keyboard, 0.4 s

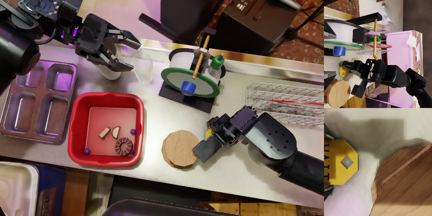R 194 796 97, 1 100 0, -63 0 77, 66. L -71 506 243, 87 43 -24, -27 0 -96, 51. Camera 802, 0 97 23, 100 0 0

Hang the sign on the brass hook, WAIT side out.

R> a1 r1 x6
